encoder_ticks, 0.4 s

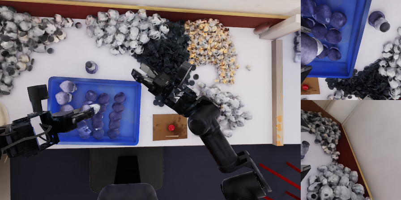R joints 3 -32 25 -106 -66 23 10, 422 -41 187, 58 78 -23, 47 -55 -69, 55. L joints -13 80 -53 -135 125 17 31, 263 152 187, 24 -53 -81, 6 -83 56, 56. Camera 322 -5 854, -2 -12 -99, 0 -99 12
2085,1687,2337,843,1299,2315,2167,55,1899,2960,1442,516,3470,2240,2398,56

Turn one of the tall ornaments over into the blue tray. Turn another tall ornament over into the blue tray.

1995,1682,2402,873,1383,2362,2199,56,1873,3013,1450,535,3504,2363,2454,45
